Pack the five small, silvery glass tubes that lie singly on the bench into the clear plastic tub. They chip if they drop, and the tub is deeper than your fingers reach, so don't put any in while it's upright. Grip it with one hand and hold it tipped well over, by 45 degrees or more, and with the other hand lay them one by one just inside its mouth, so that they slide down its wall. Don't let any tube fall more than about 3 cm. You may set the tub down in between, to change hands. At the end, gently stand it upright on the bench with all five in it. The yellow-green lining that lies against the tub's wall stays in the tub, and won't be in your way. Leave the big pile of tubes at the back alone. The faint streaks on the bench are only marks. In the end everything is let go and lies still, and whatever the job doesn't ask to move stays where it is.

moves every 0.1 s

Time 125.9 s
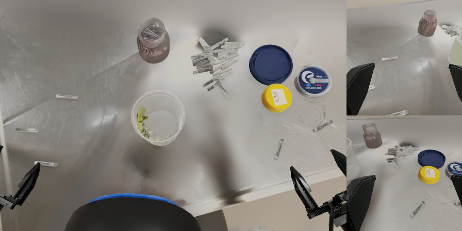C574 R563630269464527589593505536082e547637204 L427635272540524588592491461082e441644210

L507500504499503500494
L513501507498505501494
L531502517495513503490
L544503524492520505493e477491509
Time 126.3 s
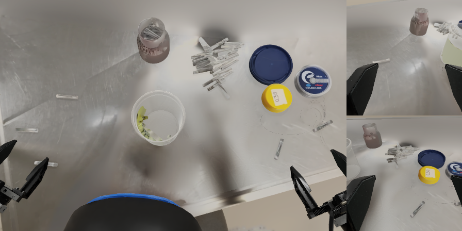C574 R563630269464527589593505536082e547637204 L434636276548528583587491452072e439644213

L558504531490525507490e470489521
L567506533489527506493
L571507534490527506490
L570510533489526506493
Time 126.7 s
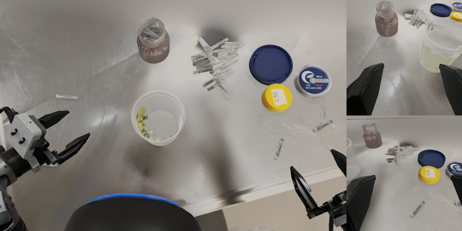C574 R563630269464527589593505536082e547637204 L457635289569540560568493427059e430640228

L569513532489525508491
L566515532489524509494
L560516529490524511490
L554517528491523512493
